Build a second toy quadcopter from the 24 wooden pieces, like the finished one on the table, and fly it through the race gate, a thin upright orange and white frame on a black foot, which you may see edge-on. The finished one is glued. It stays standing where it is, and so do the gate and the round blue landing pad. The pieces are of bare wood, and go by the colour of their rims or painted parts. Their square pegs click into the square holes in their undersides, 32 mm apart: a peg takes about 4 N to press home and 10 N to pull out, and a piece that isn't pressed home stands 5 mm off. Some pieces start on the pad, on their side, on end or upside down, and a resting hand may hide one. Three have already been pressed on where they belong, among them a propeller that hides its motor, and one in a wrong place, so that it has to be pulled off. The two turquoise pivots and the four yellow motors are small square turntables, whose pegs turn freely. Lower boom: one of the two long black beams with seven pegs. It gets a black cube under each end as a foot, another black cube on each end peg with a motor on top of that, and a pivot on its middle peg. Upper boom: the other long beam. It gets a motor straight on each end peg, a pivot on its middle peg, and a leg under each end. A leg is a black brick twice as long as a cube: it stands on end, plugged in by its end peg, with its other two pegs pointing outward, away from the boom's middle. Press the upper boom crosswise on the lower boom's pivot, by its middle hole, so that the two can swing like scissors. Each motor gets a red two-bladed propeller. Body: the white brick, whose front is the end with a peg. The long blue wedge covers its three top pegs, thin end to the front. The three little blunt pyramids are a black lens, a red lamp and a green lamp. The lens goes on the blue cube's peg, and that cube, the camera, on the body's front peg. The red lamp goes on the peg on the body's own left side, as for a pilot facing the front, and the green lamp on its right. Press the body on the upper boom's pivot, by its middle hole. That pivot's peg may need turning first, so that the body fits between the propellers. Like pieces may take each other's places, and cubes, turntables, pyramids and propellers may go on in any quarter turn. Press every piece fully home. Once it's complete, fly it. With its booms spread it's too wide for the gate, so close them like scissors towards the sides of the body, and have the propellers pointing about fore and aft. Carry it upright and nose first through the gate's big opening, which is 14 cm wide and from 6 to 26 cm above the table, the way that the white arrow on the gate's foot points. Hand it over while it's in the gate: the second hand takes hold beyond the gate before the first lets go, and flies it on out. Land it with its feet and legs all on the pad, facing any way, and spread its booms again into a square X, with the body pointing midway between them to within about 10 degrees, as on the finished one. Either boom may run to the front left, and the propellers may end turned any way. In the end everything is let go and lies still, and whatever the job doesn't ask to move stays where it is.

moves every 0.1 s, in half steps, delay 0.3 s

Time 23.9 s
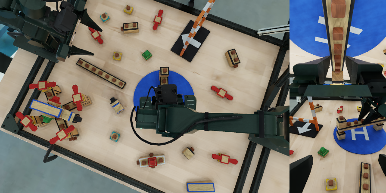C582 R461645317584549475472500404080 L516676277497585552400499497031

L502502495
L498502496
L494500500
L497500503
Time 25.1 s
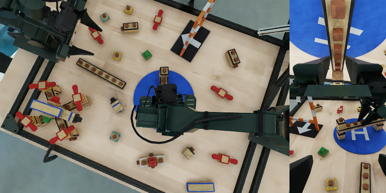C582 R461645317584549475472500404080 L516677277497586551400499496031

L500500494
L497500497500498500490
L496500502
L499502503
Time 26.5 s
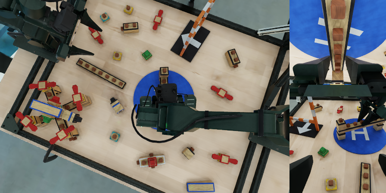C582 R461645317584549475472500404080 L516678277497586551400498496031

L504516498
L504516498
L506516498497500497490
L506516498
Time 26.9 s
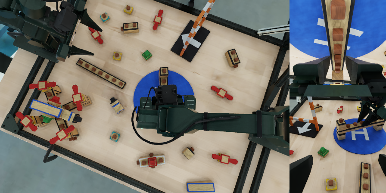C582 R461645317584549475472500404080 L516678277497585553400498496031

L503510497
L503510497
L506510498
L506510498
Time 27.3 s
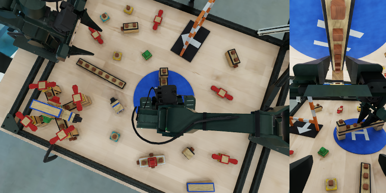C582 R461645317584549475472500404080 L516680277497585553400498496031

L500500500500502500490
L499492503
L498494501
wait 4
R503502507501496508500 L500502500
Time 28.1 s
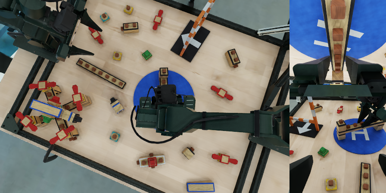C582 R461645317584549475472500404080 L516679277497586552400499496031

R508506519504490516500
R516508534507482527469 L502502499500500500519
R522512547508478540469 L502502499499500498519
R523518557507472549480 L503486490499500498515
R524524564505470554500 L501468480
R520530565501470556500 L512438478495488504500
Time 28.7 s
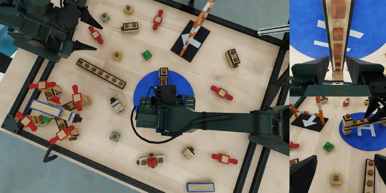C582 R463645321579559483480500402061 L516680277498586552400499497041

R517530569499470555500 L527420480492478507500
R514536570496470558500 L540412488492466512500
R512536571495470556500 L548420491493460514500
R507540575492470555500 L553430493495456515500
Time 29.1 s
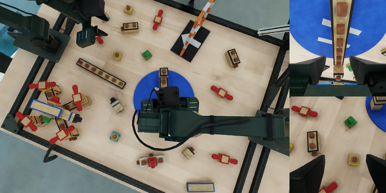C582 R467652334551586499500499400050 L517671274494587550400498492050

R502542575488470555500 L555438492500456515500
R495546573483470554500 L556448490505456517500
R491548573483470554500 L557454487508454519500
R484554571481470553500 L557462487514454518500
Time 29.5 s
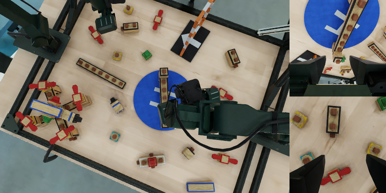C582 R469659348514599502521499402050 L527655272473587541407487466050

R477558570478468552500 L557466485516456519500
R470560560478472546500 L553476482522456521500
R467560550479474539500 L553480482526456522500
R469554526486484525500 L546486481531456522500
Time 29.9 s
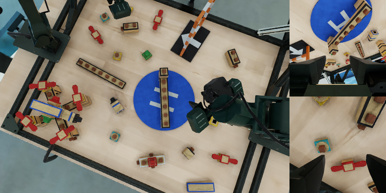C582 R467670363478597488542499409050 L539646270450580535424480438050

R476544505494494511500 L544494480532460521500
R488524496 L535502479534464521500
R496508500 L529508482535466518500
L521508487529476514500
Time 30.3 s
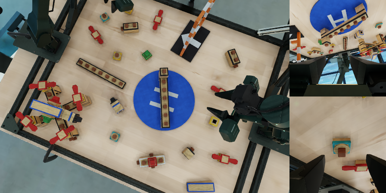C582 R460680371460587473555500416050 L548642267432567530446482418050

L513508490521484509500
L505502496509492505500
hold
hold
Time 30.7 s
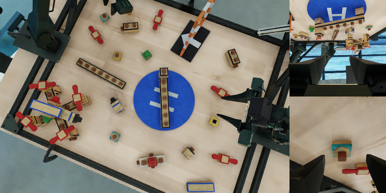C582 R459683370459587472555500416050 L554643263417550526469498405050

hold
hold
hold
hold
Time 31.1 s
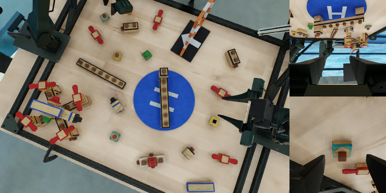C582 R459683370459587472555500416050 L555643263416548525472500404050

R492518497
R482538492
R476544488499498503492
R481540490500498500492
R489522494498500501473
R495510498498500501477
R499500498500500500486
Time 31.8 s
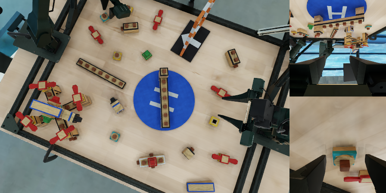C582 R457688369459587473555500417047 L555643263416548525472500404050

R499500498500500500491
R499500498500500500491
R500502500500500500491
R499484498
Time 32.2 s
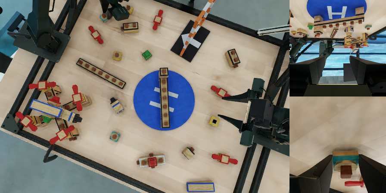C582 R455691368459587472555500417030 L555643263416548525472500404050

R501466497
R520448475502512495490
R536444451507522491490
R549444419508534484490
R552446401510540481490
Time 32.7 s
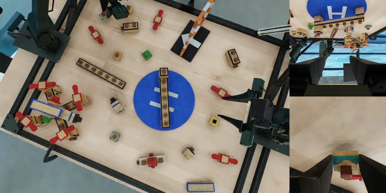C582 R455688368458587472555500417030 L555643263416548525472500404050

R543448387507544480490
R534450382504544479490
R532454377504532477490
R532456372501520476490
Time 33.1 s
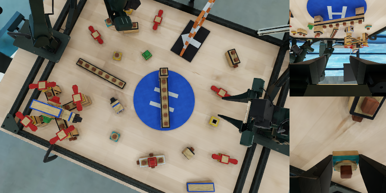C582 R465676351463592488532500405030 L555643263416548525471500404050

R552464373497488477490
R569472379492460480490
R584486399488436487490
R589496412485426495490
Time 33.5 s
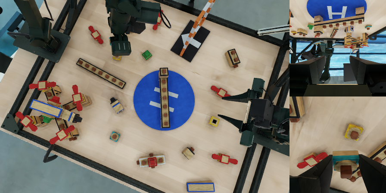C582 R472667327476597495514499401030 L555643263416548525471500404050

R591500422483420501490
R588502421480422504490
R582504421479422511490
R580504422476422514490
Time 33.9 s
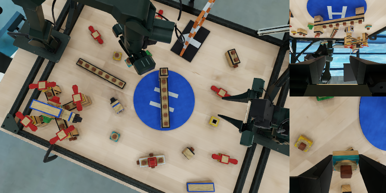C582 R486665309487598483549491413030 L555643263416548525471500404050

R576504421475424519490
R571508421474426521490
R558512431477438522490
R546516442479450522490
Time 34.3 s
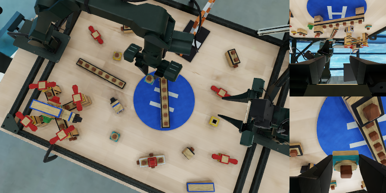C582 R504666291496593463590488459030 L555643263416548525471500404050

R527522465488472513490
R515528483494486507490
R505520496
R501508497
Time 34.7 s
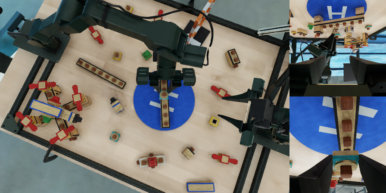C582 R514670277500587450600499498030 L555643263416548525471500404050

hold
hold
hold
hold
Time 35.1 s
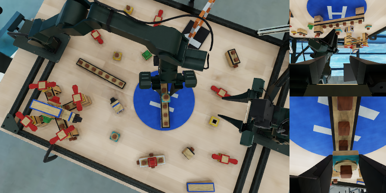C582 R516673276500586449600501502030 L555643263416548525471500404050

R499508503
R495518504503500501490
R497516503
R500506500
R500504500
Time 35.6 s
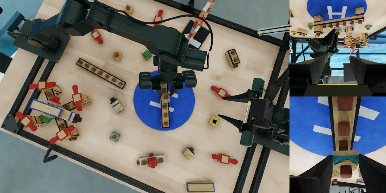C582 R515674276500586449600501502030 L555643263416548525471500404050

R500506500
R500506500
R500504500
R501504502
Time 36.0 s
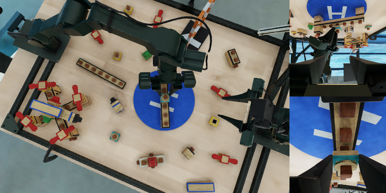C582 R515675276500586449600501502030 L555643263416548525471500404050

R501504502
R501502502
R496500502
R497500499
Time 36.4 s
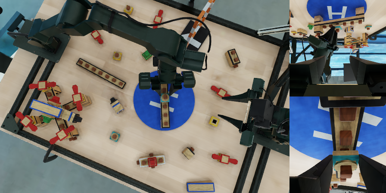C582 R515676277500586449600501502030 L555643263416548525471500404050

R498500496
R503500497
R504502498
R502506499
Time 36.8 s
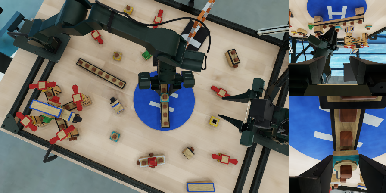C582 R515676277500586449600501502030 L555643263416548525471500404050

R499508503
R499514503
R499516503501500502490
R497516503
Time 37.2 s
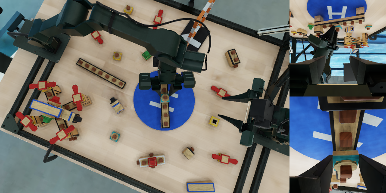C582 R515677276500586449600501502030 L555643263416548525471500404050

R496514502503500503490
R496510502
R499508503
R499510503
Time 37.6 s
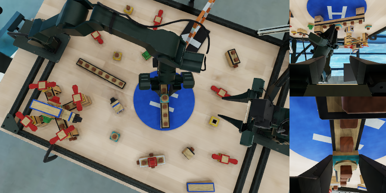C582 R515678276500586449600501502030 L555643263416548525471500404050

R498508501
R499500498500500500490
R502490499
R502494499
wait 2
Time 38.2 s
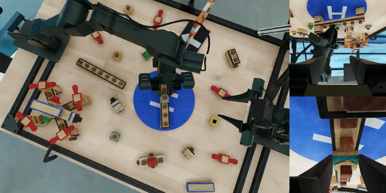C582 R515678276500586449600502502030 L555643263416548525471500404050

hold
R500500500 L489510489502490495500
R503502501 L478518477503478490500
R500502500500500500520 L461538453506458482500
R500500500500500500520 L452554435508444477500
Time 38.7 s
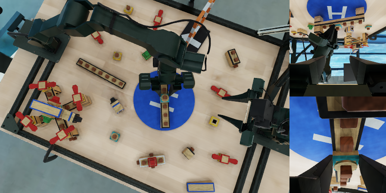C582 R515678276499587450600502502030 L555643262416548525472500404050

R499482509500500500515 L453572418509430475500
R499462518499502498500 L459584411506426474500
R482428518503518481500 L472588406504424477500
R466402512507534465500 L482586404501424482500
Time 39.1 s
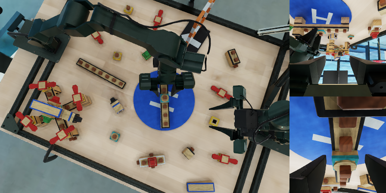C582 R515678277500587450600502502048 L547651253418557501502506400050

R445396503510550451500 L492582412497434488500
R434396501511556443500 L496580422496444491500
R424410503514558440500 L495560450498468494500
R419418503516558439500 L490542470499486498500
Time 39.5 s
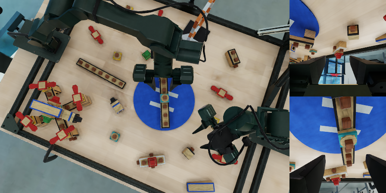C582 R511663280506587452598486487049 L542669234437569464552504415050

R413436510520554442500 L493522488
R411442515521554440500 L498508496
R409454520523552441500
R408462525523552441500
